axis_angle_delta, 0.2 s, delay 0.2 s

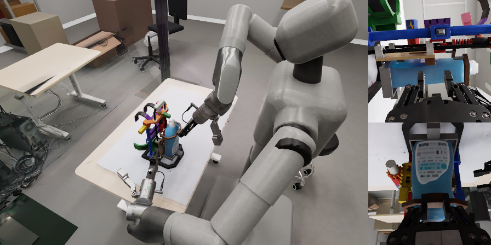R 364 77 213, 52 -2 -85, 3 100 0, 21. L 438 180 142, 32 -95 4, -5 3 100, 28. Camera 95 614 844, 32 -65 -69, -90 -44 0

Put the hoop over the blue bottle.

right position: -0.1 0.0 -1.5; rotation: 0.41 0.87 -0.29 0.5; gripper: 0.0
left position: 0.0 0.0 0.0; rotation: 0.72 -0.63 0.30 0.1; gripper: 2.8
